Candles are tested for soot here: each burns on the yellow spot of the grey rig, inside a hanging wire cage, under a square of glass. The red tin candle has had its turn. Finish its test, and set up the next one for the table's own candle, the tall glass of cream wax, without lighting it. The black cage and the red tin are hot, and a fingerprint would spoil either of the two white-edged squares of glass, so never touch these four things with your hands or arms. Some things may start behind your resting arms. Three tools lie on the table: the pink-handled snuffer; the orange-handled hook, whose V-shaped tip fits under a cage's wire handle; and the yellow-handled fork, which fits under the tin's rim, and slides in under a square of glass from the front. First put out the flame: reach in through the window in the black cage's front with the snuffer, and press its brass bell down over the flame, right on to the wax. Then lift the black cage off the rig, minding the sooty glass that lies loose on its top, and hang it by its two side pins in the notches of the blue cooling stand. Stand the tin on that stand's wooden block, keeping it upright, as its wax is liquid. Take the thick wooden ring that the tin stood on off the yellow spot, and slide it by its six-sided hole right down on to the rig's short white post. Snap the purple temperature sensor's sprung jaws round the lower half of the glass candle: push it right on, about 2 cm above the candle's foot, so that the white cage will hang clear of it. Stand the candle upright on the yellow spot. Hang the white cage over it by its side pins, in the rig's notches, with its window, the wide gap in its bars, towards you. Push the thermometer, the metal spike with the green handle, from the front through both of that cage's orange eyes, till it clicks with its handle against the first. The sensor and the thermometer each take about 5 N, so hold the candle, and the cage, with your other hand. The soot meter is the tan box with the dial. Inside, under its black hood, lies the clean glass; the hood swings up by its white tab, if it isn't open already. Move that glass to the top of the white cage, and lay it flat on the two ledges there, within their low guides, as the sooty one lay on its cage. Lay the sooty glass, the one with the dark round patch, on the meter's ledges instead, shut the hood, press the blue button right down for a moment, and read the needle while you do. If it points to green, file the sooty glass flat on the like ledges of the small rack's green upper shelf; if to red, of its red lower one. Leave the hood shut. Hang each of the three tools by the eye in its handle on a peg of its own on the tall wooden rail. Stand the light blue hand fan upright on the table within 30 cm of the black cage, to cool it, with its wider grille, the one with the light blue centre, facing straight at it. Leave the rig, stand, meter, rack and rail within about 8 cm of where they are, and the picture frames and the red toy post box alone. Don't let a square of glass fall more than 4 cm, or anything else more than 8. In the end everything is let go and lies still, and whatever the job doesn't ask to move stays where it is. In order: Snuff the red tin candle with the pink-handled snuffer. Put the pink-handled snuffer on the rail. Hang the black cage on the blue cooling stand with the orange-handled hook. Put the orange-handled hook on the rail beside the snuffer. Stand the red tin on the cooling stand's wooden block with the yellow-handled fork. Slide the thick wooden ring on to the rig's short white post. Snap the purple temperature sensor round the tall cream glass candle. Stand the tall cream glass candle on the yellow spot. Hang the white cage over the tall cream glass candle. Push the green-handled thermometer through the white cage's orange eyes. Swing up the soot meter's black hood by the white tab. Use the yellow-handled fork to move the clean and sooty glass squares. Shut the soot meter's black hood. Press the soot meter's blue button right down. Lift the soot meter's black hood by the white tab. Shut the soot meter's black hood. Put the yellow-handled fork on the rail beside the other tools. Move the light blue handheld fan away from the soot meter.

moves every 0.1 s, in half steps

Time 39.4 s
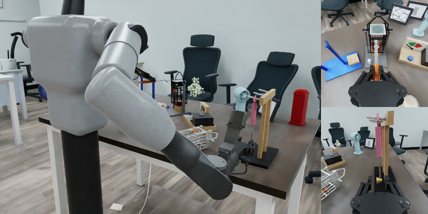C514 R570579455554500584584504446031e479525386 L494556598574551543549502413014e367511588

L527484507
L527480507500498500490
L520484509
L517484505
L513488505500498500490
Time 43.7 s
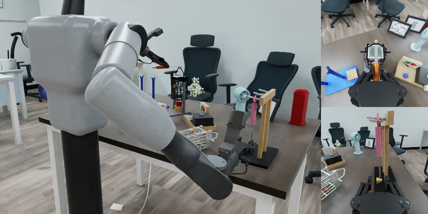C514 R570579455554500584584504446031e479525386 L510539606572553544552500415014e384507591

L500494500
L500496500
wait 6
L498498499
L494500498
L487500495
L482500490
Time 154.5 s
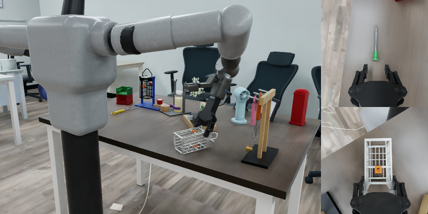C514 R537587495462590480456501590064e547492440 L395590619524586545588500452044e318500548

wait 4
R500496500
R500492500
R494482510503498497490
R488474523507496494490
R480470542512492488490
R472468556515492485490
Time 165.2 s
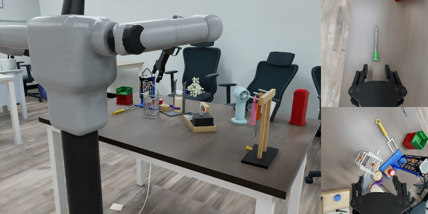C514 R492550590462587531478459588072e538493492 L395590619524586545588500452044e318500548

R510526502479524519500e492500514
R516530503479526515500
R513532501477526514500
R511536500476526516500
R511534500478526517500
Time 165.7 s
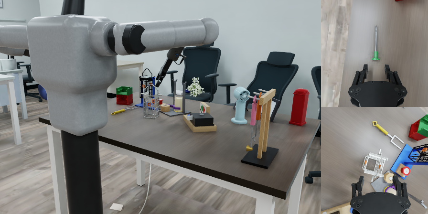C514 R495557591454586523504476597072e535496496 L395590619524586545588500452044e318500548

R512532498479524515500e489506515
R506520500485514509500e491492511
R510518502489512506500
R508516501488514508500
R507520499486514507500
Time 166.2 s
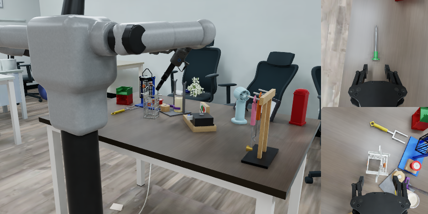C514 R497563591449584519520490598072e534497499 L395590619524586545588500452044e318500548

R504514500491510505500
R504512500491510505500
R504514500491512507500e492494510
R502514501491510507500e492490510
R508510501493506501500
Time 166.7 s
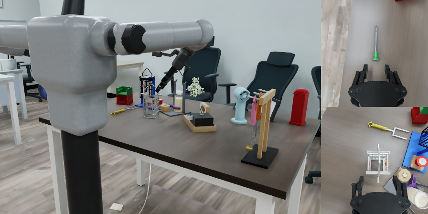C514 R498566590446582517528499596072e532498500 L395590619524586545588500452044e318500548

R506506500495504502500
R502504501
hold
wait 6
R497504501
R496510500
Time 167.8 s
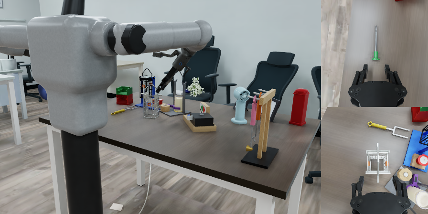C514 R498567591445582516530501595072e532498501 L395590619524586545588500452044e318500548

R490522502
R485530505
R488522502
R495518502
R494518504e496494505
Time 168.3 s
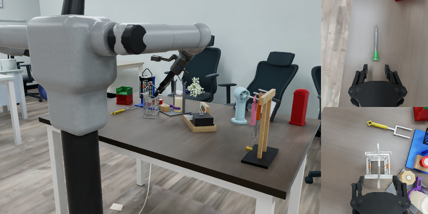C514 R495572591445582516530502595072e531501502 L395590619524586545588500452044e318500548

R492520503500502500500e495494507
R498516504
R498508504
R495508502
R497512503
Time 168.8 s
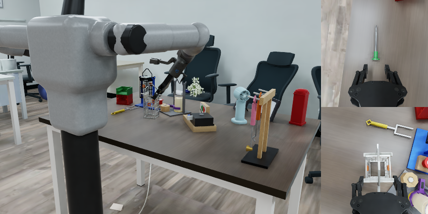C514 R494576592445582516531502595072e530501503 L395590619524586545588500452044e318500548

R495512502
R497508503
R499506502
R499504502503500499460
R500502500503500499460e499490502
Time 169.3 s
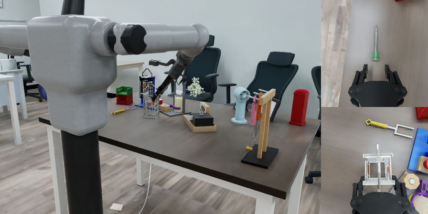C514 R493577592445582517531502595067e529501504 L395590619524586545588500452044e318500548

R500500500501498498460e497490503
R503502499501498498460
R502500501500500500460
hold
hold
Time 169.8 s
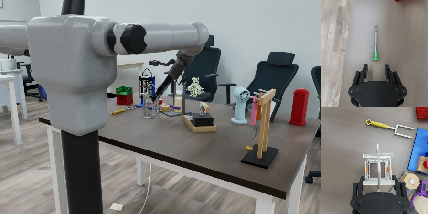C514 R493577592445582517531502595067e529500504 L395590619524586545588500452044e318500548

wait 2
R502496501
R502490501
R502476501
R503462503503502499490
R510452508503510499490
R514448513502516501490
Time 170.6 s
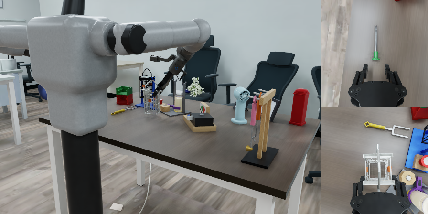C514 R495571592447582519536502593067e531497502 L395590619524586545588500452044e318500548

R521448517502524501490
R526452522503530499490
R528456521503534499490
R530458521502536501490
R530458521502534501490
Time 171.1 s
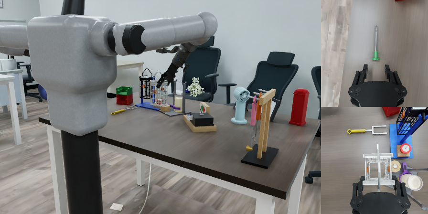C514 R503561597455583534563502578067e535492496 L395590619524586545588500452044e318500548

R530458521503536499490
R530460521503534499490
R528460521502532501490
R523466518502528501490
R518470514504522500490
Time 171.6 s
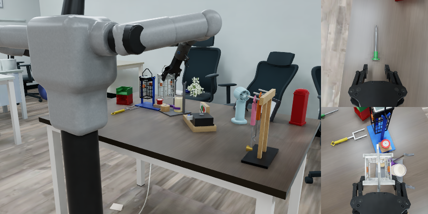C514 R511554601468583546583501556067e537490492 L395590619524586545588500452044e318500548

R510478508503514499490
R506484507502508501490
R500488504
R498492504
R499494502
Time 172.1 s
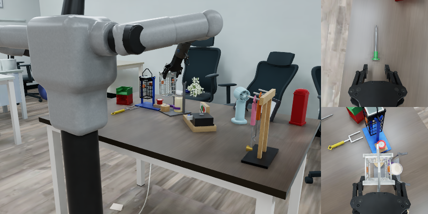C514 R512552602470582548586501551067e538490491 L395590619524586545588500452044e318500548

R499494502
R499494502
R499494502
R499494502
R499496502
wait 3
R505498504
R508498506
R521500513
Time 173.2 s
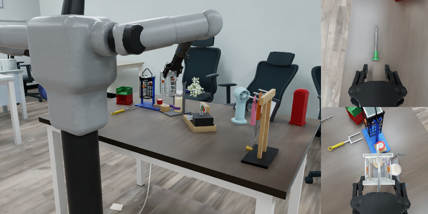C514 R513551603470582549586501551067e537490492 L395590619524586545588500452044e318500548

R530502517
R540502523
R544502525
R528504516
R527506513
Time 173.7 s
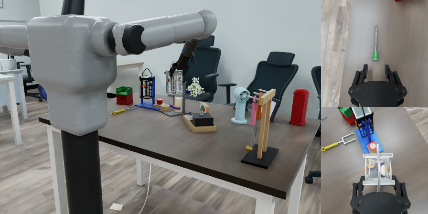C514 R521550608470582549586501551067e534490497 L395590619524586545588500452044e318500548

R524506515
R529506514
R518506508
R515508506
R513508505
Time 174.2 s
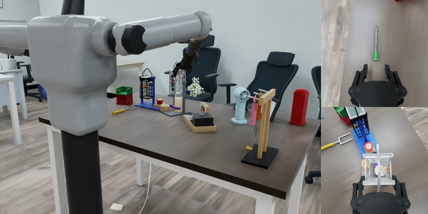C514 R526551611470582549586501551067e531491501 L395590619524586545588500452044e318500548

R515510506
R515508506
R509508504
R507510503
R506512502
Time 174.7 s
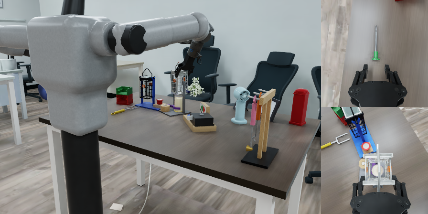C514 R528551613470582549586501551067e529492503 L395590619524586545588500452044e318500548

R504512500
R503510499
R501508498
R501506498
R501506498
R501506498
R501506498
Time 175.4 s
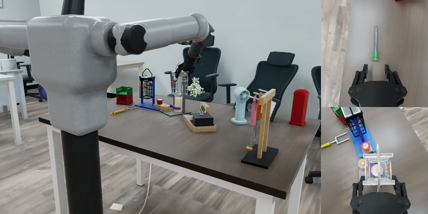C514 R529552613470582549586501551067e529492503 L395590619524586545588500452044e318500548

R501506498
hold
hold
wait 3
R500504500499500502490
R500510500
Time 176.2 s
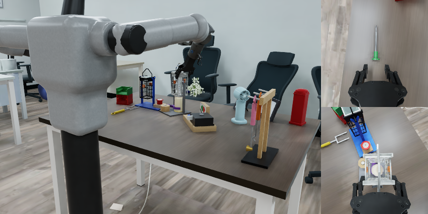C514 R529554613470582549586501551067e529493504 L395590619524586545588500452044e318500548

R500514500
R500520500
R500524500
R499528497
R499524497
